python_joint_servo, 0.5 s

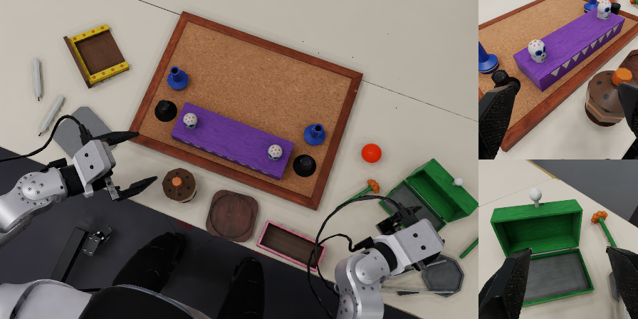R joints -11 -34 -6 -24 57 37 -60, 316 -321 101, 72 -59 -36, -63 -78 3, 61. L joints 29 76 7 -29 -57 0 -21, 244 174 111, 69 -61 -40, -67 -74 -2, 80. Camera 147 -46 849, 21 8 -97, 37 -93 0
right.servo_j([-0.189, -0.599, -0.110, -0.416, 0.993, 0.649, -1.053])
right.gripper.move(0.061)
left.servo_j([0.507, 1.324, 0.126, -0.501, -0.992, -0.001, -0.362])
left.gripper.move(0.080)

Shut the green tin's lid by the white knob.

right.servo_j([-0.343, -0.725, -0.100, -0.130, 0.984, 0.617, -0.698])
right.gripper.move(0.062)
left.servo_j([0.448, 1.156, 0.031, -0.398, -0.922, -0.093, -0.304])
left.gripper.move(0.082)
